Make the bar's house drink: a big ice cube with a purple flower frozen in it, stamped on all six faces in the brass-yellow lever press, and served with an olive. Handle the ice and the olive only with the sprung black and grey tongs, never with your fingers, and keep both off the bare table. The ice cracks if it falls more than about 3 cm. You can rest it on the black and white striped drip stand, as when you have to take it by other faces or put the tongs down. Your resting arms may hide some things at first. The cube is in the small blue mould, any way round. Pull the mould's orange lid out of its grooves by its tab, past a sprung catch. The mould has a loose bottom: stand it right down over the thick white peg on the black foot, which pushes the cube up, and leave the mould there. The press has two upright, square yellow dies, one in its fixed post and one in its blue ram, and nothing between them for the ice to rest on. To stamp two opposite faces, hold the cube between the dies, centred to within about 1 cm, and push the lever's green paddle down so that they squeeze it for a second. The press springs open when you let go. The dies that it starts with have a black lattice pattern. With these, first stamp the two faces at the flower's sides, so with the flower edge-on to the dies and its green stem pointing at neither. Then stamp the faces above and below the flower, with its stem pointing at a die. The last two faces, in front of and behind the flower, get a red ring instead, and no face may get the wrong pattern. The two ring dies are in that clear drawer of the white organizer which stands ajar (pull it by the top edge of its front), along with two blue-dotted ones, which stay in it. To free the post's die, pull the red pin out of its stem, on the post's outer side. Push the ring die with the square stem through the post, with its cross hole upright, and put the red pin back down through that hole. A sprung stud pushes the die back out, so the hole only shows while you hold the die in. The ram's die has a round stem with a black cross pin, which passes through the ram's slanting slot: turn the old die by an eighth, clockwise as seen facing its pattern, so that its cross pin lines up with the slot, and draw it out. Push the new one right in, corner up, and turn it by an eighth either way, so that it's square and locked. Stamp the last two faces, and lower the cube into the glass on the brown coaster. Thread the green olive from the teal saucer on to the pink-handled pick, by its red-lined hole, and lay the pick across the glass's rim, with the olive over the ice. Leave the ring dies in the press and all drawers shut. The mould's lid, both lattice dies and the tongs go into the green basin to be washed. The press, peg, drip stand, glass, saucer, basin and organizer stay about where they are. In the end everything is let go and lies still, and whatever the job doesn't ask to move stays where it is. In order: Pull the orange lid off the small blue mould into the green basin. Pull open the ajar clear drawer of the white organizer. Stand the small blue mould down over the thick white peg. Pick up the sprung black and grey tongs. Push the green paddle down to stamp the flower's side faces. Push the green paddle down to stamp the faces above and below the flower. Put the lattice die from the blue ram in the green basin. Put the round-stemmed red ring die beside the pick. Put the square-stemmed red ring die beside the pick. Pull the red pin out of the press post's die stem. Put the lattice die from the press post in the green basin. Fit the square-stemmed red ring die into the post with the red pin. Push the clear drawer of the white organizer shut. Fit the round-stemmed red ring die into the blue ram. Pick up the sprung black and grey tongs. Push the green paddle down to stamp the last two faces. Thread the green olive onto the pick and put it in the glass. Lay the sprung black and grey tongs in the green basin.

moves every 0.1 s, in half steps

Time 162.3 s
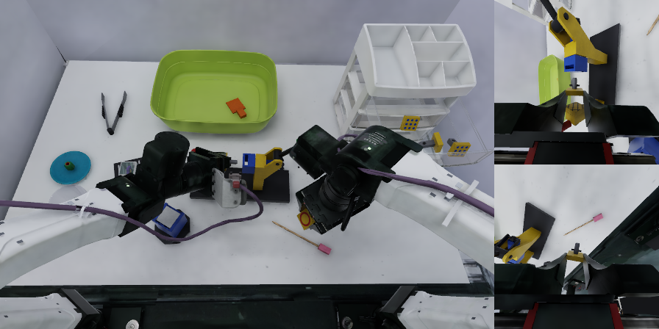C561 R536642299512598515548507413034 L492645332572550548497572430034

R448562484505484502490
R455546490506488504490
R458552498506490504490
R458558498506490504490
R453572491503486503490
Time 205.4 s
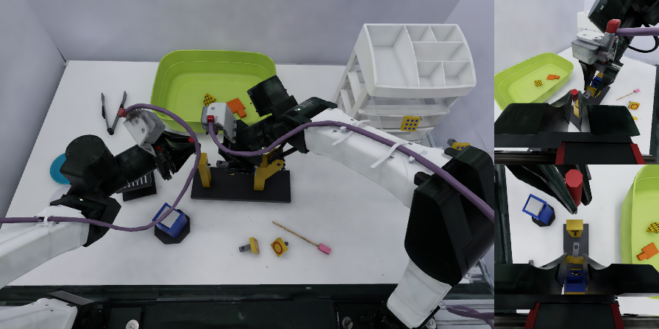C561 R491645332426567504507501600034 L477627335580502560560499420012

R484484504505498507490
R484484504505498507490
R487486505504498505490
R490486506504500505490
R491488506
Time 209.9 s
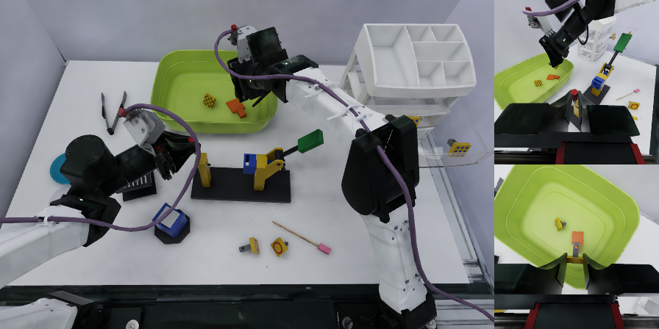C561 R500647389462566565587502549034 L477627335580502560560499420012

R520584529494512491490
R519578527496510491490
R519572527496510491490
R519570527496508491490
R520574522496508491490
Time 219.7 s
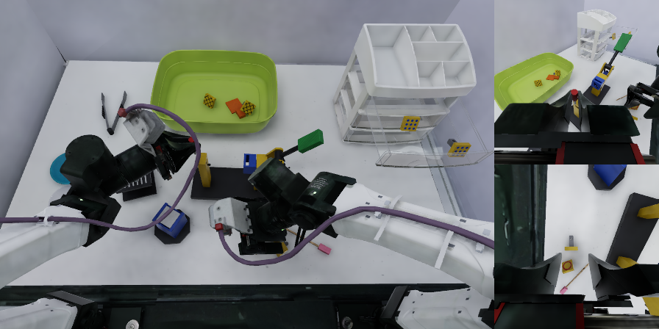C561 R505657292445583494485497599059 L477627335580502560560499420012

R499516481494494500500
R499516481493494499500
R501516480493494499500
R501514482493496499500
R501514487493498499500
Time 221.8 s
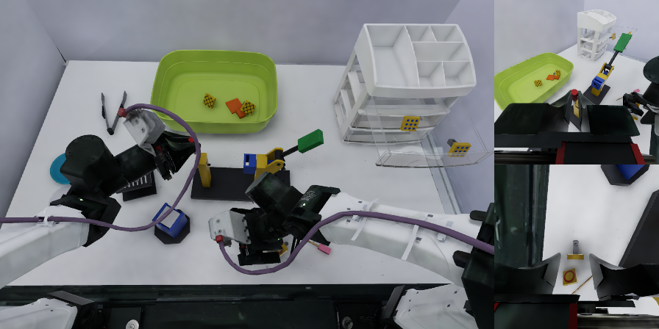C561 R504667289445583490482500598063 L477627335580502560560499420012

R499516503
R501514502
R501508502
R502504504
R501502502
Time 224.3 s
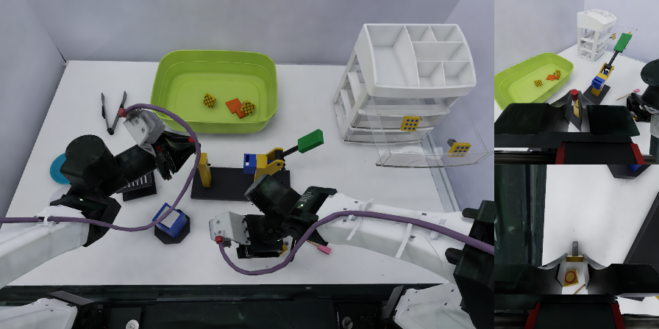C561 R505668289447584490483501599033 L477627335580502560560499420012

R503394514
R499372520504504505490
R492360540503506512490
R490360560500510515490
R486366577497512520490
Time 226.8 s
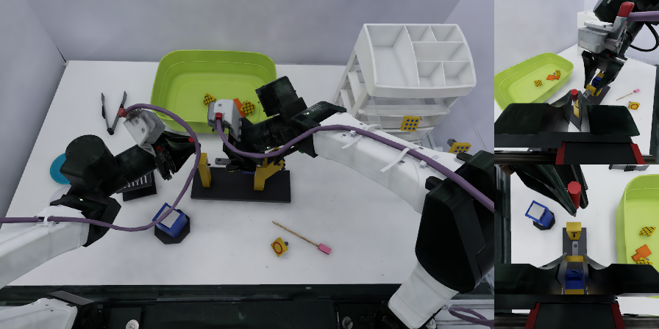C561 R491643332421561506507499600033 L477627335580502560560499420012

R476500495501496508490
R472494496501496508490
R472492496501496508490
R478492498500496506490
R484490502500498506490
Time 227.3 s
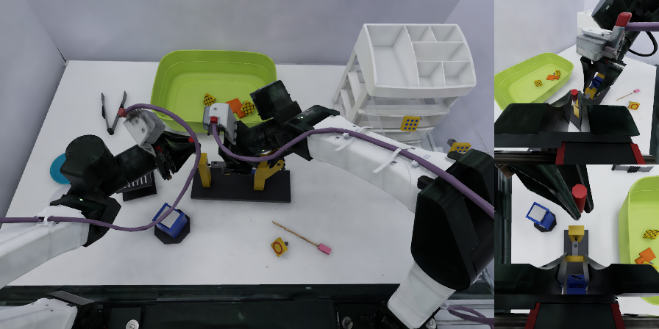C561 R489644331420560505506500600033 L477627335580502560560499420012

R486488503503498507490
R486484503503498507490
R486482503503498507490
R488484503503496507490
R490484502503496507490
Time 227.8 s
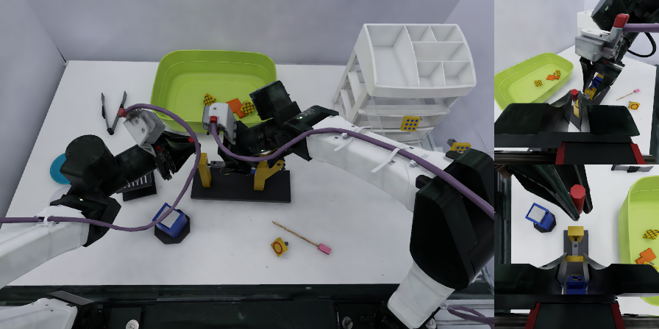C561 R488644331420560505507500600033 L477627335580502560560499420012

R490486502502496506490
R492486501502496506490
R492486501502496506490
R492486501502496506490
R492488501502498506490
R493488503
R497494503
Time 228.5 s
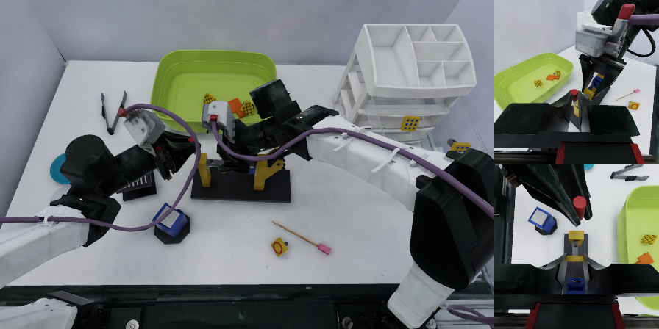C561 R487642331418557504504499600033 L477627335580502560560499420012

hold
R504504500
R506504500
R506504500
R504504500
R504504500
R504504500
R504504500
R504504500
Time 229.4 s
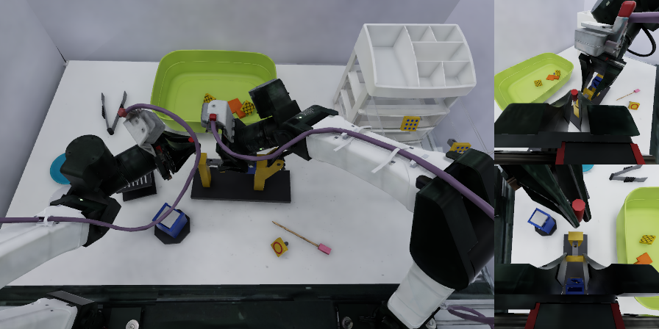C561 R487642332418557505505498600033 L477627335580502560560499420012

R504502498
R504502498
R504502498
hold
hold
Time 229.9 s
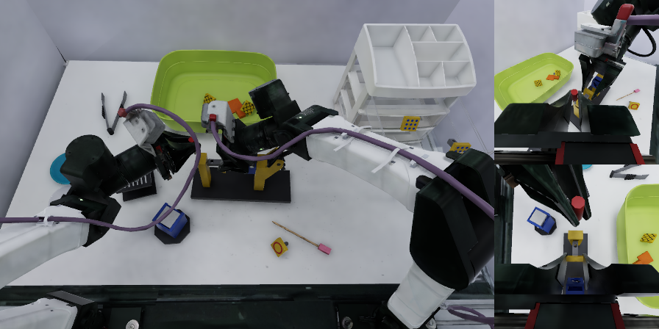C561 R487643332418558505506499600033 L477627335580502560560499420012

hold
R502498499
R503496501499500498490
R501496502
R499494503
R495494504
R493498505
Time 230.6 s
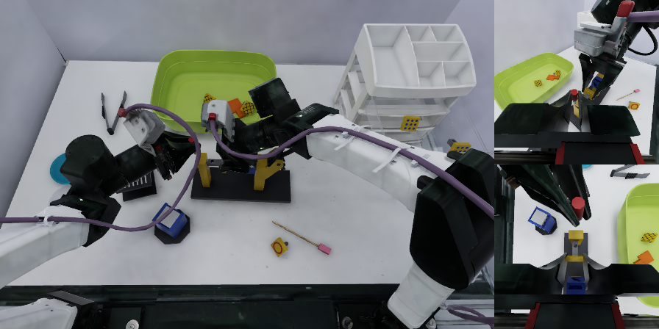C561 R487642331419558505506500600033 L477627335580502560560499420012

R493500503
R491500504
R490500502
R488502503
R489504505
R489504505
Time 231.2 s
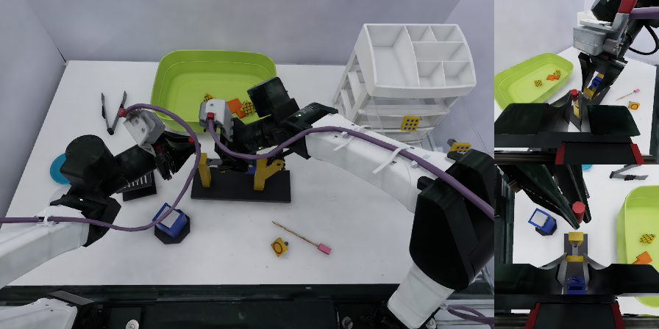C561 R486642331419558505506499600033 L477627335580502560560499420012

R489506505
R489506505
R489506505
R489506505
R489506505
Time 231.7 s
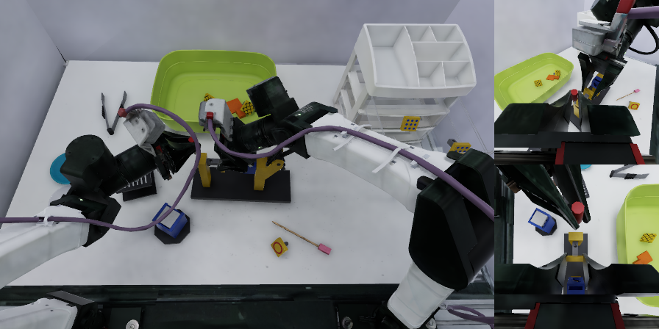C561 R486642332419559505506500600033 L477627335580502560560499420012

R489506505
R490502502
R494498502
R498496501
hold
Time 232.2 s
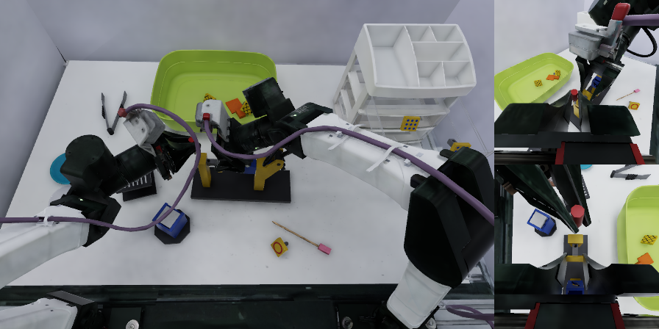C561 R485643332419559505506499600033 L477627335580502560560499420012

hold
R494498500 L499504498
R487498501 L500508496
R479498502 L500512496
R475498502 L502514495
R479498502 L502514495
R483498500 L502510495
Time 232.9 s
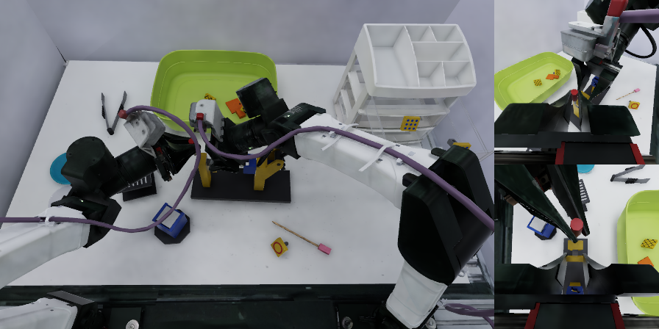C561 R482643332419558505505499600033 L477628335580502560560499420012

R483498500 L503508497
R483498500 L503506497
R481498501 L503506497
R481498501 L501506497
R483498500
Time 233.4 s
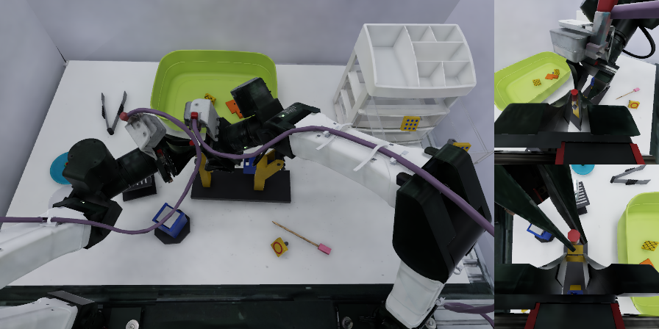C561 R479643332419558505506500600033 L477629334580502559560499420012

R487498499
R491500499
R492500501
R491498499
R493500499
R494498500
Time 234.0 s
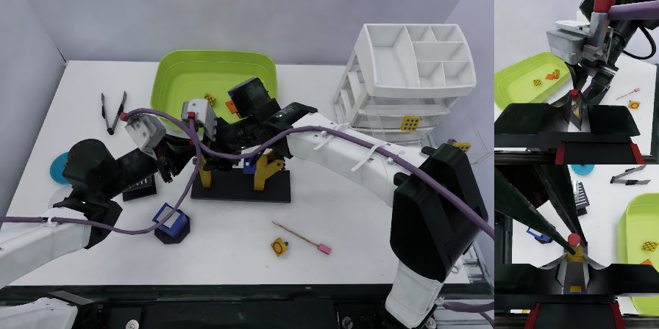C561 R478643332419559505506500600033 L477629335580501560560500420012

R496498500
R496498500
R496498500
R496498500
R496498500
R496498500 L500504500
R496498500 L500506500
R496498500 L500508500
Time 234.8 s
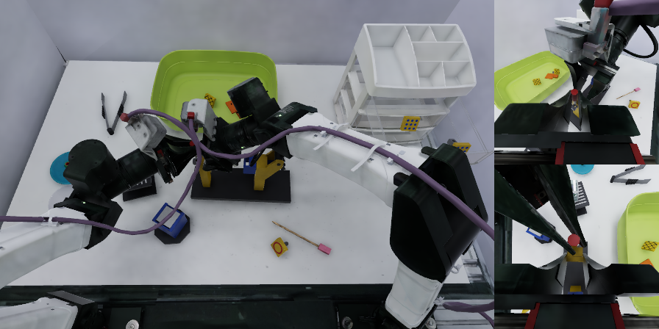C561 R478643332419559505506500600033 L477630334580502560560499420012

R496498500 L500506500
R496498500 L500504500
R496498500 L500502500
R496498500 L500502500
R496498500 L500500500
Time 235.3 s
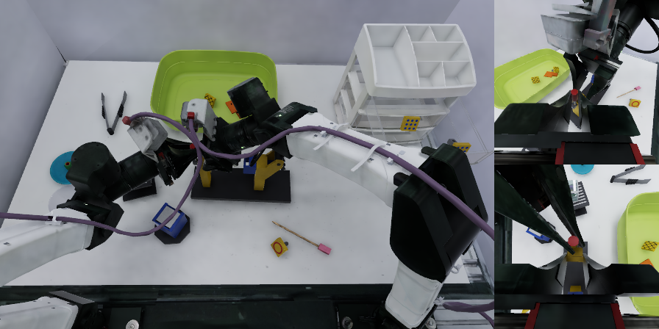C561 R478643332419559505506500600033 L477632334580503560560499420012

R496498500 L500500500
R496498500 L501498502
R496498500 L501500502
R496498500
R496498500 L500500500
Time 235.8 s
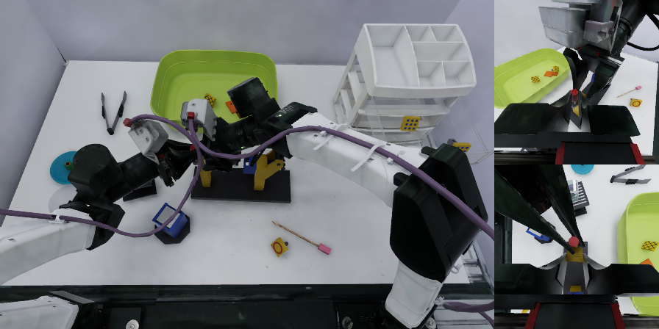C561 R478643332419559505506500600033 L477633334580503560560499420012

R496498500 L500500500
R496498500 L500502500
R496498500 L500504500
R496498500 L500506500
R496498500 L500506500
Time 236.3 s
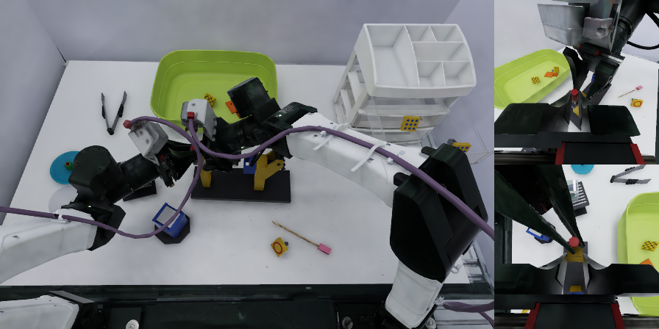C561 R478643332419559505506500600033 L477633334580501560560500420012

R496498500 L500506500
R496498500 L499504498
R496498500
R496498500
R496498500
R496498500
R496498500
R496498500
R496498500
R496498500
R496498500
R496498500
R496498500
R496498500 L500510500
R496498500 L500516500
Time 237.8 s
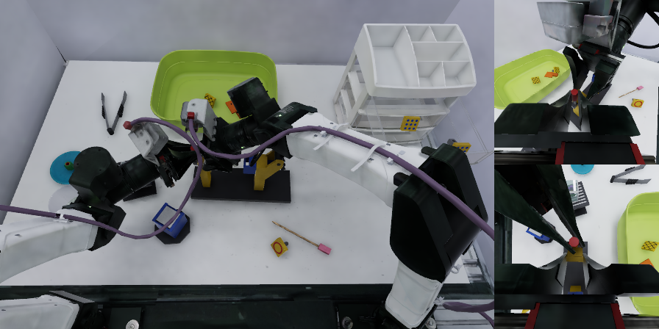C561 R478643332419559505506500600033 L477633334580501560560500420012

R496498500 L500520500
R496498500 L500524500
R496498500 L500528500
R496498500 L500526500
R496498500 L500522500
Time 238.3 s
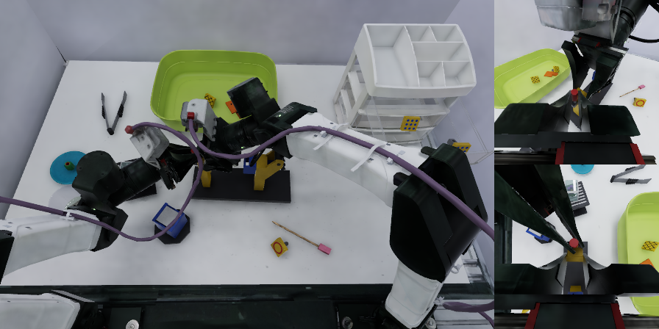C561 R478643332419559505506500600033 L477636334580500560560501420012

R496498500 L500516500
R496498500 L500512500
R496498500 L500512500
R496498500 L500512500
R496498500 L500510500
R496498500 L500510500
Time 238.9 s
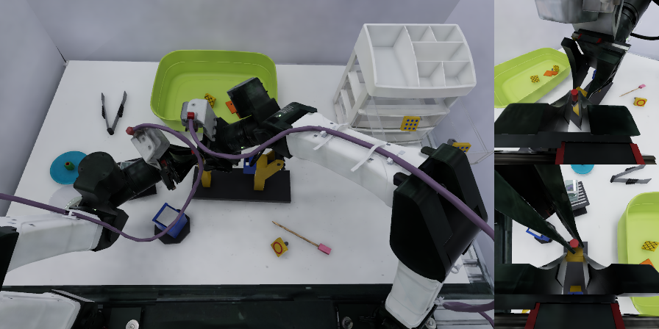C561 R478643332419559505506500600033 L477637334580500560560500420012

R496498500 L500508500
R496498500 L500506500
R496498500 L500506500
R496498500
R496498500
R496498500503498501516 L500502500499500498516
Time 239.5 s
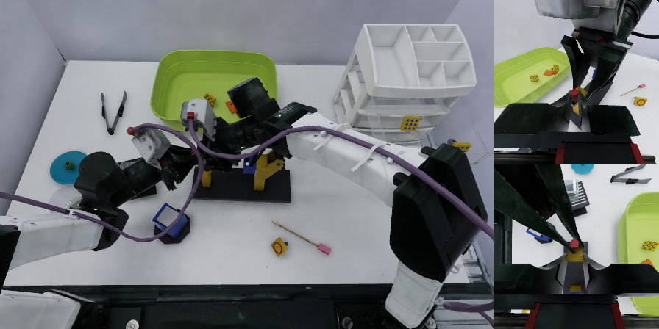C561 R478643332419559505506500600033 L477637335580501560560500420013

R496498500503498501516 L500502500499500498516
R496498500503498501516 L500502500500500500515
R504502500 L502496499
R516506507 L502496499
R515506505
R513506501
R512506502
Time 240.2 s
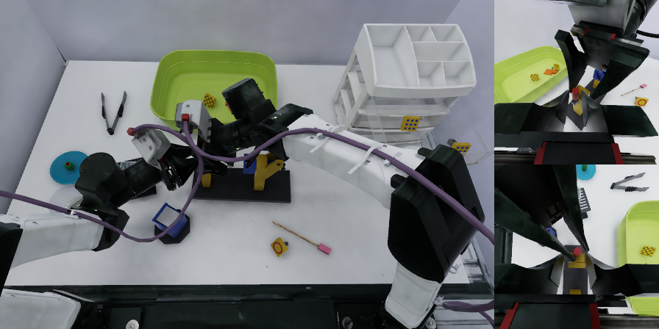C561 R476642331418557505504498600049 L477638335580501561561500420027

R512506502
R520498501497502497500 L488494492
R528488500494504496500 L475490486
R531472496495502498500 L465486473
R530456494 L458482470
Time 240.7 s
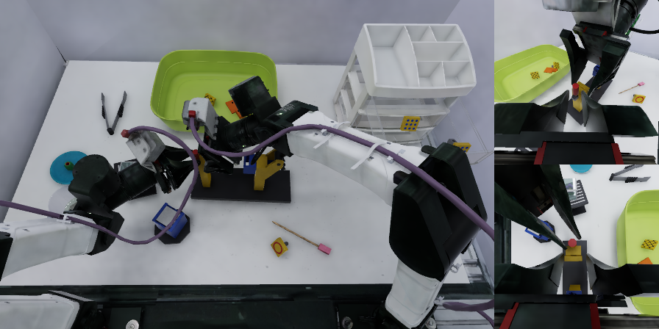C561 R480643333420560505507501600049 L474638332580502560560499420027

R524442490 L463478472
R516430487504498505500 L471474477
R518418486505496507500 L471468477506500500500
R520412485505496507500 L465462473506500500500
R517426489504496505500 L473468481506500500500
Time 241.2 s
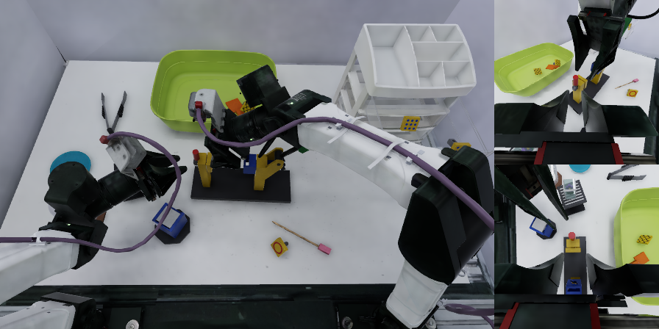C561 R484637333421561506508501600049 L467634327579502561561498421027

R512444487502496506500 L483476490506502500500
R504460483502496504500 L496492495
R502470484
R501468487502496506500 L495494504
R499468487502496506500 L495490504506498500500
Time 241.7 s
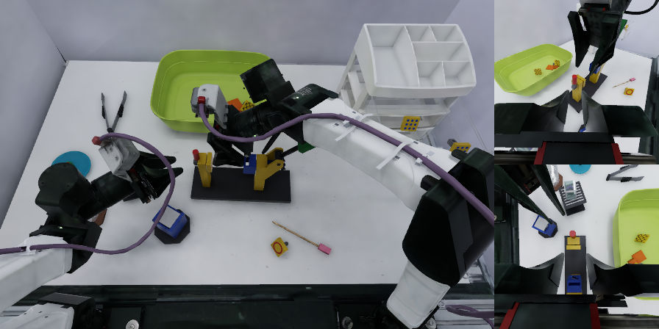C561 R485635333421561505508501600049 L466634326580503560560498420027

R498468490504496505500 L495490504506498500500
R499474492504498505500 L497490503506498500500
R497484497 L497490503506498500500
R497496499 L499490503506498500500
R498506501 L499490503
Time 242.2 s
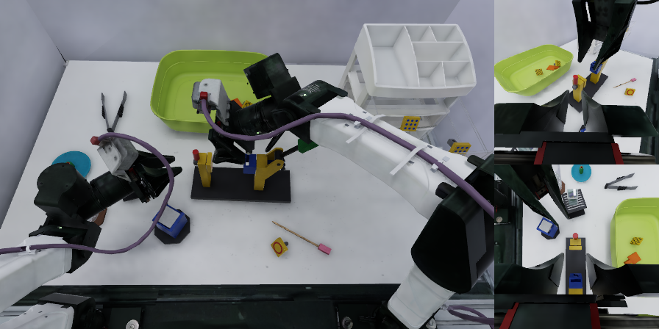C561 R485630332419558506507499600049 L466633326580502560560499420027

R499508503 L499492503
R499508503 L499494503
R499508503
R499508503
R499508503
R499508503
R498508501
R499508503
R499508503
R499508503
R498508501
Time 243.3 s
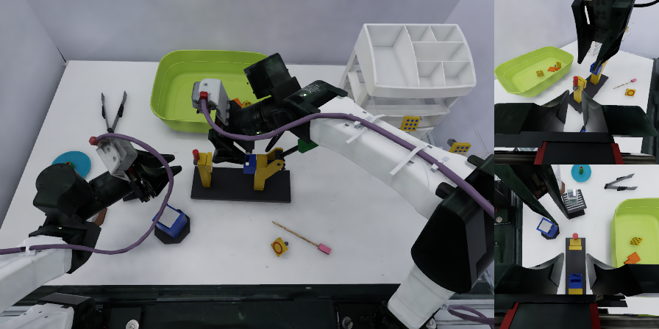C561 R485630332419558506507499600049 L466632326580501560560500420027

R498508501
R501508502
R501508502
R503508501
R502504499
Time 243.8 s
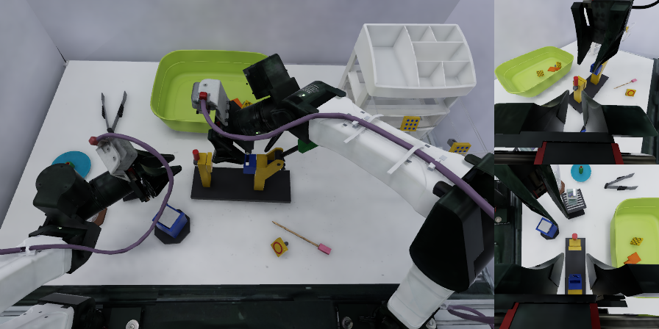C561 R485630332419558506507499600049 L466632326580501560560500420027

hold
hold
hold
R520494507499506498460 L518486491494502507537
R537484517499512498460 L536474481489504515537
R561474527499518498461 L548464474486504523527
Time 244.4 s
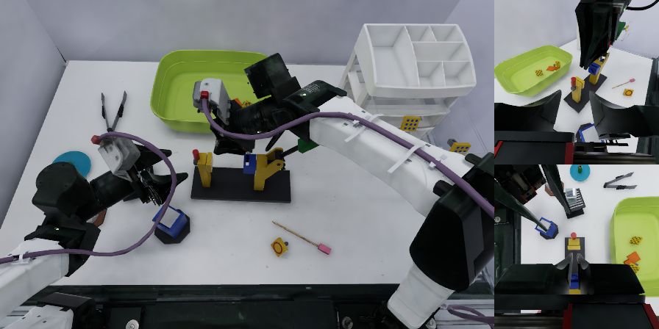C561 R486630334419558507508499600007 L468629324580503560560501420063

R581464534498524496489 L554464474482504529500
R591452532498528496500 L546492475470500534500
R594442524498528496500 L541528475462496539500
R594438520499528498500 L541542473463496541500
R596438517498528496500 L540544471467496541500
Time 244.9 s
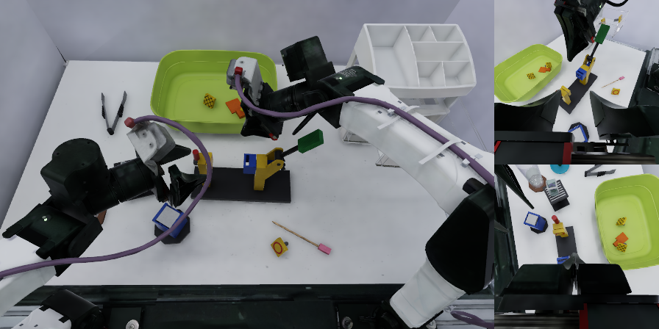C561 R501626342422560519524500597000 L480622319581521555556502417064

R571450510499522498500 L523538482476496531500
R572450507498522496500 L524536484478496531500
R574446507501524497500 L527534481478496531500
R589440512501528497500 L542526476479500532500
R573440509504524498500 L533516480485502526500
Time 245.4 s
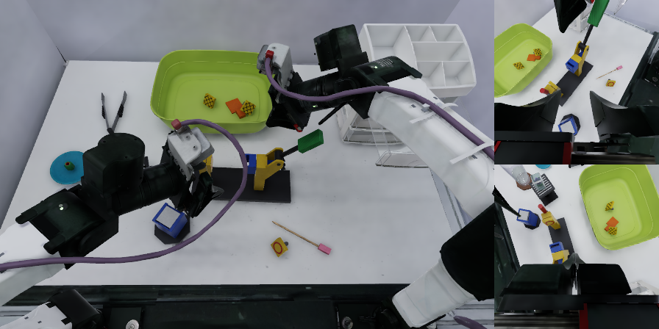C561 R515622346426562528537502593000 L487627314575542550555501417064

R575440504504524498500 L527522482485498526500
R576442502504524498500 L529528480483498526500
R589442501501528497500 L543528474480500530500
R573446499502524499500 L537520479483500522500
R576448497501526497500 L533522480484498524500
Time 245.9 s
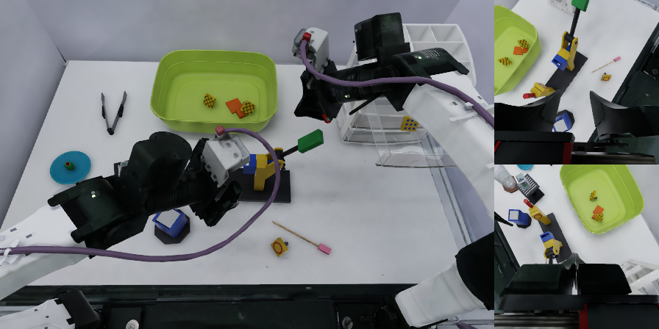C561 R529617349432562538550502587000 L494631310569557545553502415064

R578450490501526497500 L532526478482496525500
R591450489501530497500 L545528473479498528500
R576452491504524498500 L538522476483500522500
R576454486503526497500 L531528476483498522500
R576462480501526497500 L531530475482498525500
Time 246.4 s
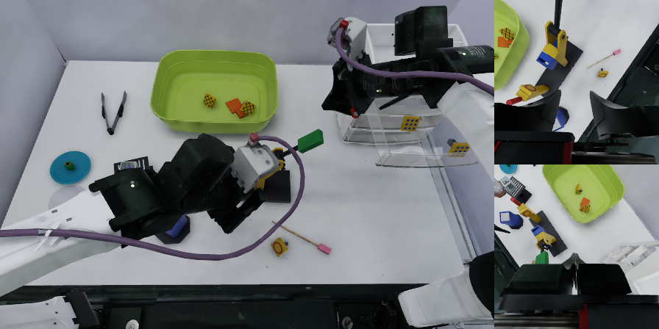C561 R542613350438563547561501579000 L501636306560570539553503415064

R590466477498532496500 L546532469479498528500
R575470478499526498500 L539526473483500522500
R578478473497528497500 L532530472481498523500
R575488466495528498500 L528532469482498525500
R590494461492534497500 L543532468479498528500
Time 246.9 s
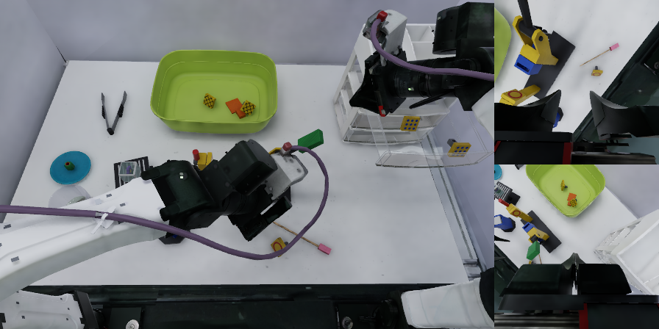C561 R556609348447563557573500568000 L509641302550581531551502414064

R572496464495528498500 L535530469484500524500
R573496462495528498500 L530534466483500526500
R569500457495528498500 L527536465482498529500
R582504452493534499500 L540536465480500530500
R593508447493538499500 L542548459479500532500
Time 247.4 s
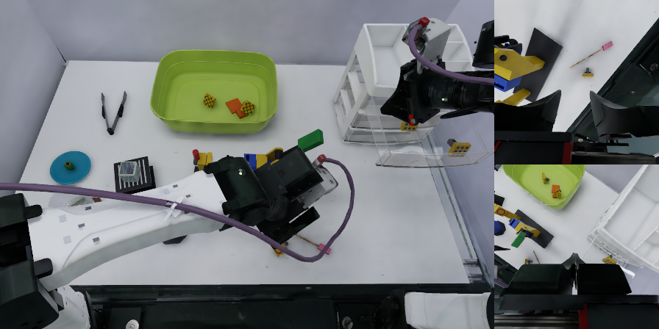C561 R571609344458564565584501554000 L518647298538589523550501413064

R589508442495538498500 L532556457477500535500
R582512441493536499500 L526554457477500533500
R577518439493538499500 L512550465483498526500
R576520437493538499500 L497548471486498519500
R570524437493536499500 L488542475490498513500
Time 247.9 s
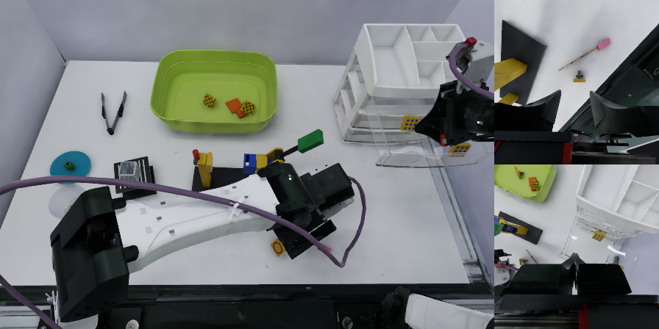C561 R587612335474566570594501533000 L524655294526595515550500413064

R570522437495538498500 L492530480493500509500
R569524435497538497500 L492528481493500509500
R563526438497536497500 L495524483492500507500
R561534443498536496500 L495522483494500507500
R557542449498534496500 L495520483494500507500
